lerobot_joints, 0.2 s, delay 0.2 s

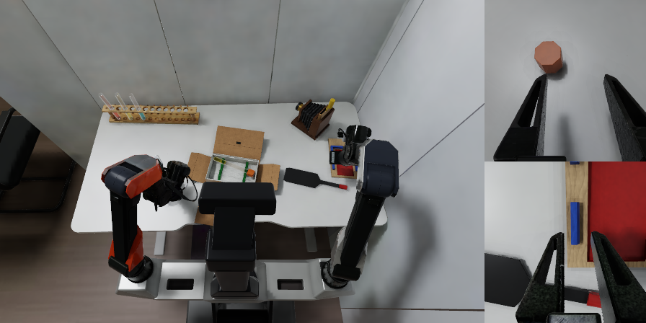R joints -15 115 -58 4 7 -6, 398 -387 71, 43 -2 -90, -5 -100 0, 19. L joints -26 117 -22 -45 50 -42, 335 309 58, 66 53 -53, 60 -80 -6, 44. Camera -114 -35 986, 48 2 -88, 2 -100 -1
{"right_j1.pos": -14.5, "right_j2.pos": 114.7, "right_j3.pos": -58.3, "right_j4.pos": 4.0, "right_j5.pos": 7.5, "right_j6.pos": -5.9, "right_grip.pos": 20, "left_j1.pos": -26.3, "left_j2.pos": 116.9, "left_j3.pos": -21.7, "left_j4.pos": -45.5, "left_j5.pos": 50.4, "left_j6.pos": -42.2, "left_grip.pos": 47}

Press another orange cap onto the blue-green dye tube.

{"right_j1.pos": -14.5, "right_j2.pos": 114.7, "right_j3.pos": -58.3, "right_j4.pos": 4.0, "right_j5.pos": 7.5, "right_j6.pos": -5.9, "right_grip.pos": 21, "left_j1.pos": -22.6, "left_j2.pos": 123.9, "left_j3.pos": -15.9, "left_j4.pos": -58.8, "left_j5.pos": 51.3, "left_j6.pos": -45.8, "left_grip.pos": 50}
